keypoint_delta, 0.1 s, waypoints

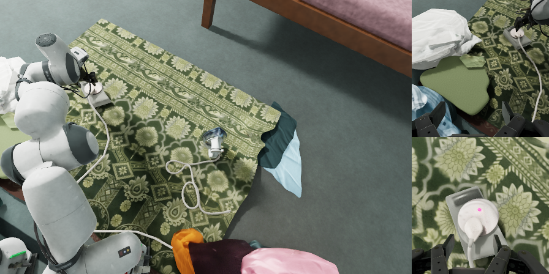R -503 936 653, -3 98 18, 98 -1 21, 67. L -747 653 216, -1 87 50, 100 -1 3, 89. Camera 1050, 11 92 38, 99 -12 0

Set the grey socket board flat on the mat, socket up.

R500498504503499499494500497
